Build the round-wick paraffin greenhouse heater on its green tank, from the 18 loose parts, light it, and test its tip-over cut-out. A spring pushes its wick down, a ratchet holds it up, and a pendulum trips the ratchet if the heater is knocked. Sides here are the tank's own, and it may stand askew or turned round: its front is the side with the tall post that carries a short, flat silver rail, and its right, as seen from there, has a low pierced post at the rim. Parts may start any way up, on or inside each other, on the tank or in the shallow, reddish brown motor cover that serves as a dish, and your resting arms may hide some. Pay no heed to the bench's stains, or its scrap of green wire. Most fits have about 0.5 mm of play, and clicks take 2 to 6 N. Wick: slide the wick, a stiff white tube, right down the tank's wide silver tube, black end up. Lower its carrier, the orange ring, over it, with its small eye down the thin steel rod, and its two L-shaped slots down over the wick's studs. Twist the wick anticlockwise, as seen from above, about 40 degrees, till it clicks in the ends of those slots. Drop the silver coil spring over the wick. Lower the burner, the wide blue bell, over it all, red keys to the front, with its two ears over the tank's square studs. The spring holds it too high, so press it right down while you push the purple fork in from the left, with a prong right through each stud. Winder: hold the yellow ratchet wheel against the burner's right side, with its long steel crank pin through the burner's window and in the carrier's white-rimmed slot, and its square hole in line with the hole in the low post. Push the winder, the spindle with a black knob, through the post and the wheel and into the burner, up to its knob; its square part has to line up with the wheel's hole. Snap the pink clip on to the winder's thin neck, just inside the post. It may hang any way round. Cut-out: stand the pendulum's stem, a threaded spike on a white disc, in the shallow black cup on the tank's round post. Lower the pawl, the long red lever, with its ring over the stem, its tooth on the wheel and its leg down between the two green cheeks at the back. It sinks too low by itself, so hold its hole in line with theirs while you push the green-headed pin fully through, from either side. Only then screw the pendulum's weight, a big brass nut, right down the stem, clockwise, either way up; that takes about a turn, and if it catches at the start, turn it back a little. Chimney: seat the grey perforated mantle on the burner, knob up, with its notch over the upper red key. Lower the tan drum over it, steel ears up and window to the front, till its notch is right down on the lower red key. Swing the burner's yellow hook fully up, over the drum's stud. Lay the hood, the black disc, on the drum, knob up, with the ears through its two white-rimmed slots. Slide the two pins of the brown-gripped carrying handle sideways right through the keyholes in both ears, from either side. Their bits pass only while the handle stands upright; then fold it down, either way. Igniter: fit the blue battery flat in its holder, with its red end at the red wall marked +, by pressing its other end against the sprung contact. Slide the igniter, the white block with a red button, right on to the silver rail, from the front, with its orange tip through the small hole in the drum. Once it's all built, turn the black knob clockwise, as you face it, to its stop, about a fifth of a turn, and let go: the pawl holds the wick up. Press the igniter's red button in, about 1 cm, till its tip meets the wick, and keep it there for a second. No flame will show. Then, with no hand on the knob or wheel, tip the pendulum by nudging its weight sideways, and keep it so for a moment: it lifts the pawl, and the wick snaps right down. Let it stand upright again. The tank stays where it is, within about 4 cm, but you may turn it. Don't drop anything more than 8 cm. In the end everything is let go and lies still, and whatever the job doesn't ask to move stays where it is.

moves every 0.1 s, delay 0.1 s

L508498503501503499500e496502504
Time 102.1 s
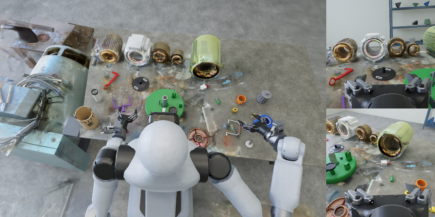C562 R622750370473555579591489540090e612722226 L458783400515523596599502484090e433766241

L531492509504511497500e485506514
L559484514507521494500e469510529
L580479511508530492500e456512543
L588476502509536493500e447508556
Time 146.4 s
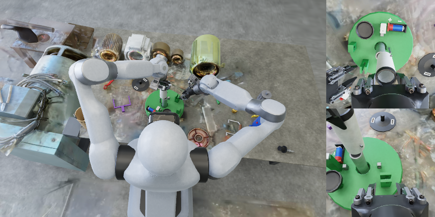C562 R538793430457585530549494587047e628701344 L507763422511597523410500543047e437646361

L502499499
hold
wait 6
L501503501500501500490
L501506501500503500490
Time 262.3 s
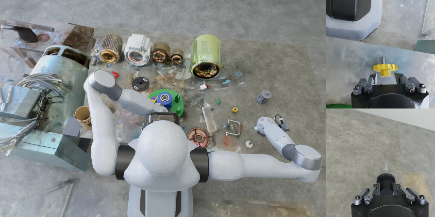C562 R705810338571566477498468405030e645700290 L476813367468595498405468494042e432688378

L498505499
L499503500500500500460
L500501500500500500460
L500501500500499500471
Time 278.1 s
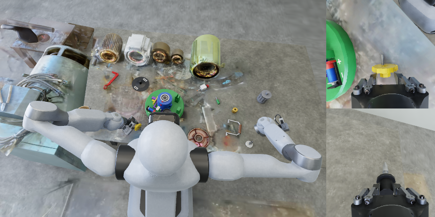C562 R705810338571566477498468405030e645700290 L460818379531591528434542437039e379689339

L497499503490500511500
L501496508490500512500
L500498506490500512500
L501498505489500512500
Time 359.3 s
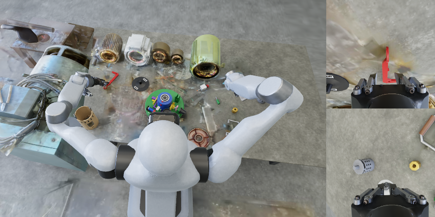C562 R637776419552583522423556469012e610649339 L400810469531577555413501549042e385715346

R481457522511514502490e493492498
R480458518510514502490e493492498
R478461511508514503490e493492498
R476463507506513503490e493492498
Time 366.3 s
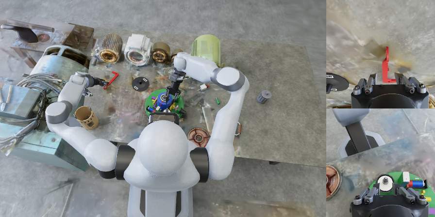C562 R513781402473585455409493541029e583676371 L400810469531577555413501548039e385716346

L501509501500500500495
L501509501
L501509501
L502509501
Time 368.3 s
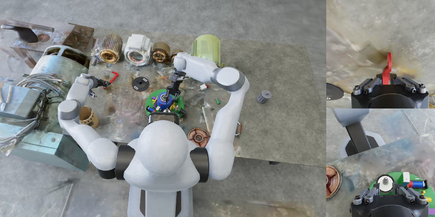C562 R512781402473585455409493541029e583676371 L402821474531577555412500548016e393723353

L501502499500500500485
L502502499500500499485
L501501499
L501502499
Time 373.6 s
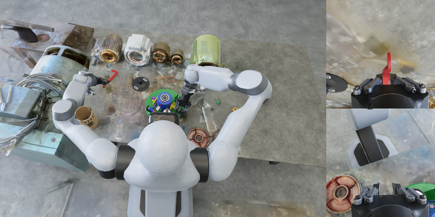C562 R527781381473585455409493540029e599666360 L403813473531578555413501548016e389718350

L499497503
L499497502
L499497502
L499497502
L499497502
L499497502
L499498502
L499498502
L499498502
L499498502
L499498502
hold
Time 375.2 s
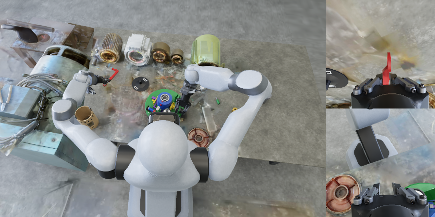C562 R527781381473585455409493540029e599666360 L405810474533576556412503548016e389717350

L533471503501497488490e493489495
L540466501500497486490e493488494
L545461499500497485490e491486493
L550457494499497483490e490485491
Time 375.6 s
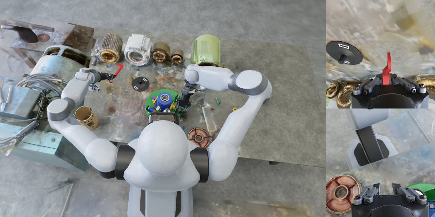C562 R527781381473585455409493540029e599666360 L421796475545566560412522542016e386712348

L554456488497497481490e490484490
L556455482495498480490e490484488
L558454475493499480490e490484487
L558454469492499480490e489484486
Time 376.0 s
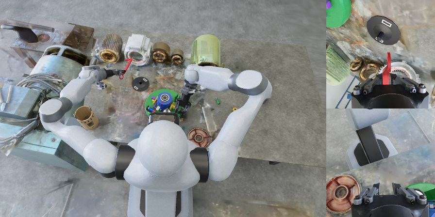C562 R527781381473585455409493540029e599666360 L441781470558557559419546536016e382706344

L558455462490500480490e490485485
L558458456489502481490e490486484
L556458452488503482490e491488484
L553461448487504483490e491489484
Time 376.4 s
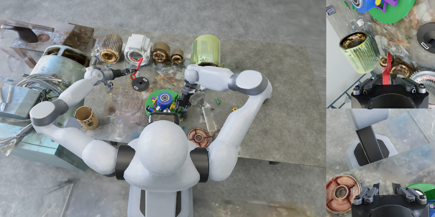C562 R527781381473585455409493540029e599666360 L467761452575545550439576524016e377700337

L549462446487505484490e492490485
L545466445487506486490e493491485
L540469447488506487490e494493486
L535472450489506489490e495494487
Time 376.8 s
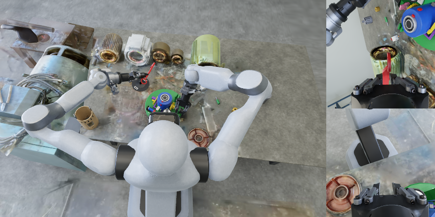C562 R527781381473585455409493540029e599666360 L483748433585536538457589513016e375697332

L529477455491505491490e495496489
L523480463493504493490e496497491
L516487472494504495490e497498493
L509492483496503497490e499499497
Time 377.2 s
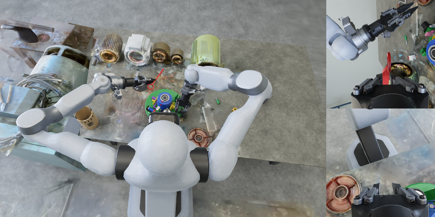C562 R527781381473585455409493540029e599666360 L495739415592529527469595503016e373695328

L503498494e499499498
hold
hold
hold
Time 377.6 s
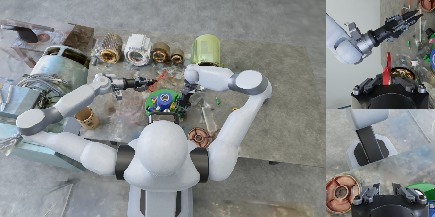C562 R527781381473585455409493540029e599665360 L496738414592528526470595501016e373695327

hold
R497487513503499500500e496493498
R488453546513498500500e488473492
R476410576525496500500e479452482
R468380581531494500500e475443472
R469380562528494500500e476448470
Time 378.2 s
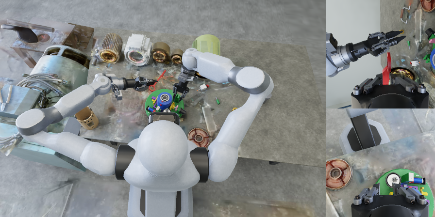C562 R520750406476595480407483532029e593652354 L496738414592528526470595501016e373695327

R478415535518497500500e483466478
R491464513507499500500e493487490
R499495501
R500502498
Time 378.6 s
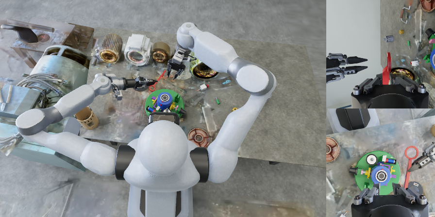C562 R514728415476597495406478526029e588641348 L496738414592528526470595501016e373695327

R500502499
hold
hold
R500502498
R500502498
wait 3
R496501502502502499500e496498500
R486501509506507499500e490494499
R476499517510512498500e483490497
R474498523513514498500e480488496
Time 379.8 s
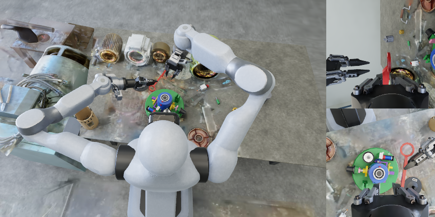C562 R510729418477597502408478533029e586640347 L496738414592528526470595501016e373695327

R477496523514512499500e482489495
R487496515510507499500e489492496
R495498505504502499500e496497498
R499498501
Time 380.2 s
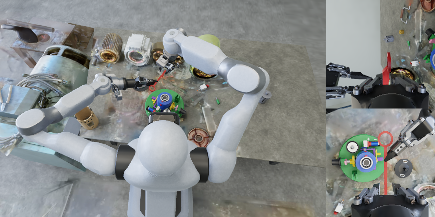C562 R503728426481596520413474542029e579636346 L496738414592528526470595501016e373695327

R499498501
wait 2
R500504502500501500492
R500508503500501500492
R499511503500501500495
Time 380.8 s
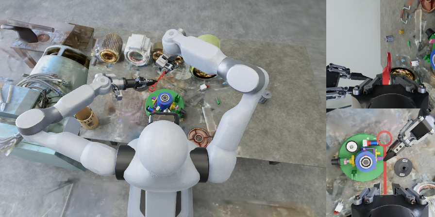C562 R503729427481596521414474543023e579637347 L496738414592528526470595501016e373695327

R500510503499502500500e505510509
R500508502e507511510
R498506502
R498505502
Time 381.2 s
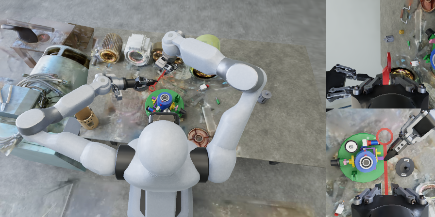C562 R503732428482596520414474544022e580640350 L496738414592528526470595501016e373695327

R499506502
R499506502e505508506
R499506501e506509507
R498505500
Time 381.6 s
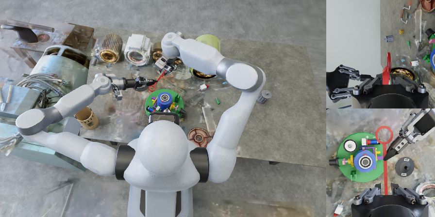C562 R503735429482596521414474544022e580641352 L496738414592528526470595501016e373695327

R499504500
R500504501
R499505501
R499505502e505509506
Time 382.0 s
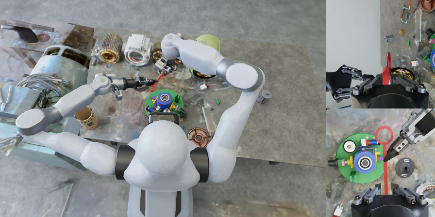C562 R502736429482596520414474544022e581643353 L496738414592528526470595501016e373695327

R500506501e506510507
R499505500
R499504501
R499504502
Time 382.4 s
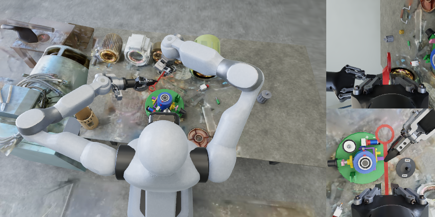C562 R502738429482596520414474544022e582646355 L496738414592528526470595501016e373695327

R499503501
R499501501500500500478
R500501501500500500478e503504502
R500501501500500500488e504504502
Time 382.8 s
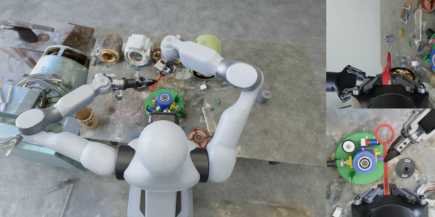C562 R502739429482596520414474544010e582646355 L496738414592528526470595501016e373695327

R500500500500500500493
R500500500500500500493
R500500501501500500493
hold
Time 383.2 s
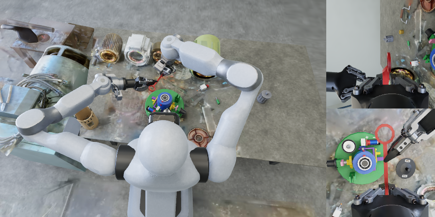C562 R502739429482596520414474544008e583647356 L496738414592529526470595501016e373695327

hold
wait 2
L500499500501500500515
L500499500501500500515
L500499499500500500512
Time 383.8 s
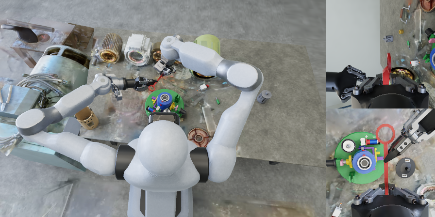C562 R501740430482596521414474544008e583647356 L496738414592528526470595502022e373695327

hold
L499502501
L499502501
L499502500
L491499498
L484497496
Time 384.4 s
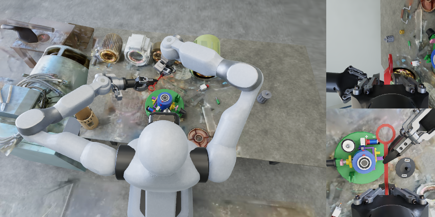C562 R501740430482596521414474544008e583647356 L495737413593528525470596502029e372695326

L482497497
L487498497
L490499498
L491499499
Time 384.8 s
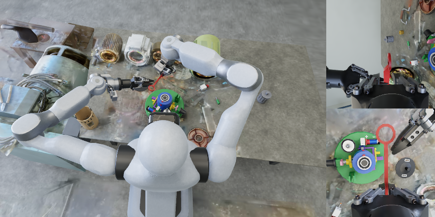C562 R501740430482596521414474544008e583647356 L490736412593528526471596502029e371695321

L491500499
L492500499
L492500499
L492500499
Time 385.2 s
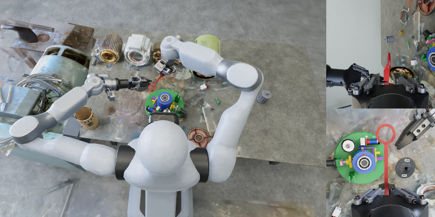C562 R501739430482596521414474544008e583647356 L487735411593528526471596502029e370695319

L495501500
L497502501
L498502501
L498502501
L498502501
L498502501
L499501501
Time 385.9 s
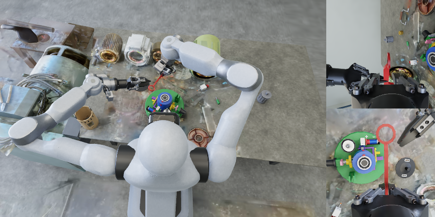C562 R501739430482596521414474544008e583647356 L486735410592528526470596502029e370696318

hold
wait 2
L500510509499499501500e502500509
L502534531496497505500e510499532
L506565554492496509500e522502558
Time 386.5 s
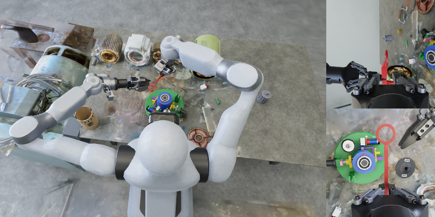C562 R501739430482596521414474544008e583647356 L486740416591532527467594499029e373696325

L512587564490496511500e534509573
L517594562491495512500e542517572
L518583549494496511500e541520558
L513555529496498506500e529516535
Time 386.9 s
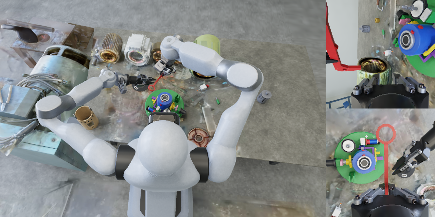C562 R501739430482596521414474544008e583647356 L492769437584547527454588488029e384699347

L503525512498498502500e512508513
L499506503
hold
hold
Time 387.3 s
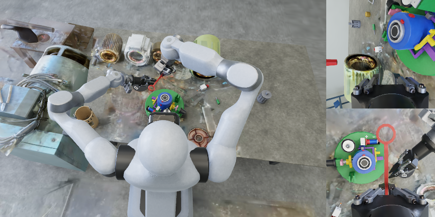C562 R501739430482596521414474544008e583648356 L494779442582551527451586485029e390702354

hold
R508514499499501497493e500504503
R527547497499502490493e500514511
R546584491499502483493e499526520
R553599480498500480493e498533523
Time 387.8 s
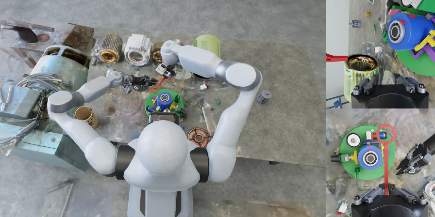C562 R510751430492597523413482546008e583650358 L494779442582551528451586485029e390702354

R546587475498498483493e497531521
R528557479498497489493e498522513
R510524489498498496493e498510506
R500506496
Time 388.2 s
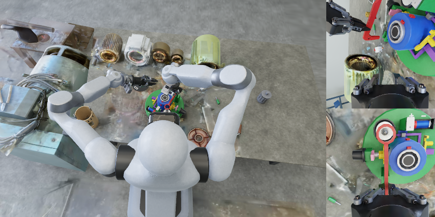C562 R526781423512597521410501545008e583661365 L494779442582551528452586485029e390702354

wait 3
R499502500
R499504500
R499506500499500502493
R499506501e509511503
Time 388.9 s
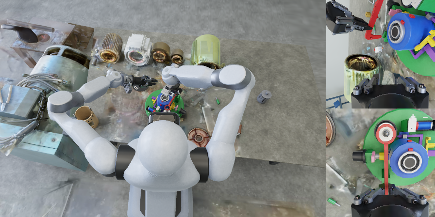C562 R525783423510597520410501544008e583662366 L494779442582551528452586485029e390702354

R501505502e510512503
R498505500499500502493
R499503500
hold
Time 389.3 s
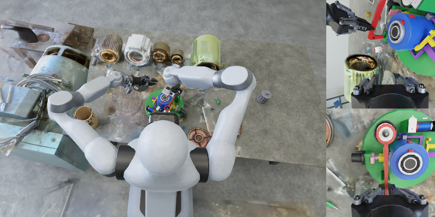C562 R526784423509598519410500544008e585665366 L494779442582551528452586485029e390702354

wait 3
R500502500
R500504500
R500505500
R501505500
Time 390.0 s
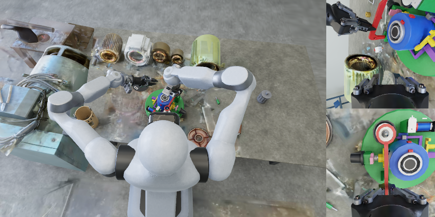C562 R525785423508598519410499544008e586666367 L494779442582551528452586485029e390702354

R501506500
R500506499e504509503
R500505499e504510503
R499505499
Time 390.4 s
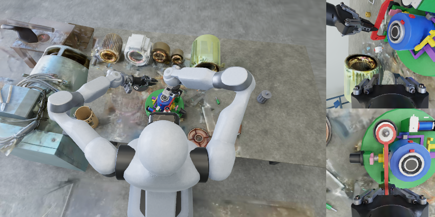C562 R526787423508598519410499544008e586668367 L494779442582551528452586485029e390702354

R500505500
R500505500
R500505499
R500505499
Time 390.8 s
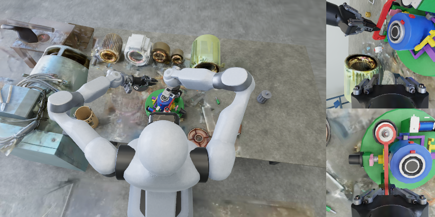C562 R525789423508598519410499544008e587670368 L494779442582551528452586485029e390702354

R500505499
R500506499e503509502
R500506500e504510502
R499505499
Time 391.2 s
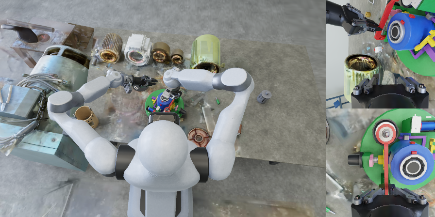C562 R525791423508598519410499544008e587672369 L494779442582551528452586485029e390702354

R500504500
R500504500
R500505500
R500505500
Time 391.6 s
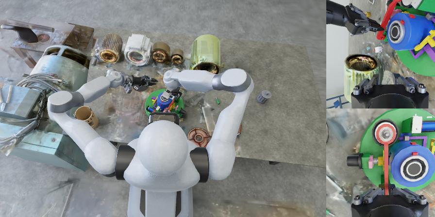C562 R525793423508598519410499544008e587674369 L494779442582551528452586485029e390702354

R500506499
R500505499
R500505499e503509502
R500505500e503509502
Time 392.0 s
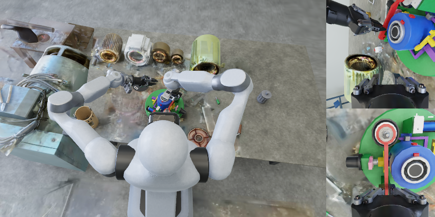C562 R525795423509598519410499544008e587675370 L494779442582551528452586485029e390702354

R499504499
R500503500
R500504500
R500505500
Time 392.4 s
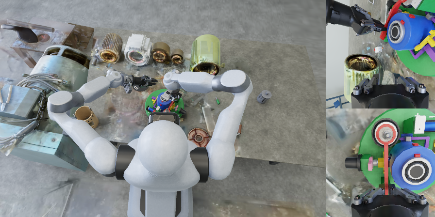C562 R525796423508598519410499544008e588677370 L494779442582551528452586485029e390702354

R500505499
R500503499
hold
hold
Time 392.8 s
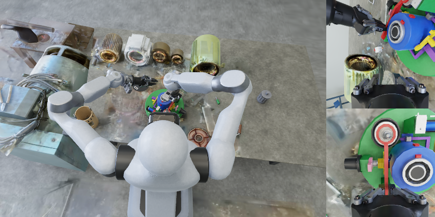C562 R525798423508598519410499544008e588678370 L494779442582551528452586485029e390702354

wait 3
R500502500497500501493
R500503501494500503493
R501503503493501504493
R501504502493501504493
R501503501495500503493
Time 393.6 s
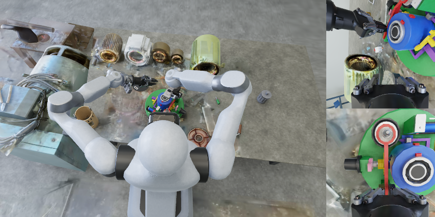C562 R525799423504599511410499544008e588680371 L494779442582551528452586485029e390702354

hold
hold
hold
hold
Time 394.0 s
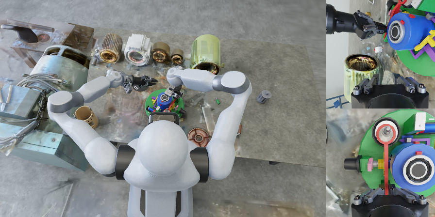C562 R526800424503600508410499544008e589681371 L494779442582551528452586485029e390702354

R499499499500501500514
R499499499500501500506
hold
hold
hold
